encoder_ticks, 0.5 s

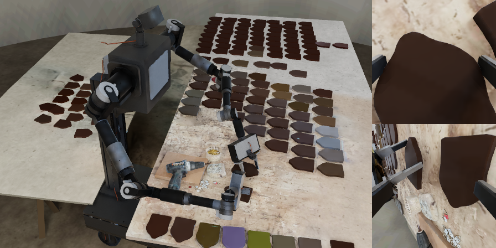R joints 144 -60 -117 -50 96 95 5, 589 -293 89, 0 83 -56, 0 -56 -83, 76. L joints 15 106 8 -55 -59 59 -50, 605 -121 43, 40 -25 -88, -52 -85 0, 82. Camera 792 -1535 1267, -28 77 -56, 94 34 0
3692,1371,712,1484,3140,3133,2101,76,2217,3256,2137,1420,1380,2719,1482,82

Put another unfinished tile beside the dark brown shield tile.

3692,1371,712,1484,3140,3133,2101,76,2240,3262,2154,1443,1389,2695,1486,53
